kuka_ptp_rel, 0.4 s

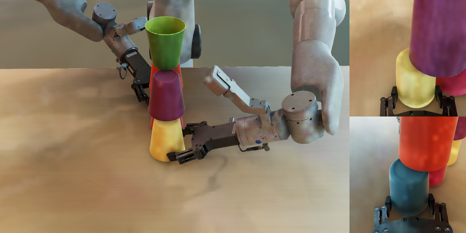R joints -7 60 -66 -124 28 -3 -29, 259 -44 21, 70 58 -43, 64 -77 1, 66. L joints -48 18 58 -42 -25 -16 -79, 436 -5 21, -22 -88 -43, -97 25 -1, 65. Camera 985 -29 556, -77 2 -64, 3 100 0

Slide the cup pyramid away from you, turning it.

R: PTP_REL {A1 -0.39, A2 0.28, A3 -0.35, A4 -0.43, A5 0.26, A6 -0.07, A7 0.39}
R: GRIP(54.5)
L: PTP_REL {A1 -1.41, A2 0.98, A3 3.42, A4 -0.94, A5 -2.69, A6 0.30, A7 1.98}
L: GRIP(54.2)
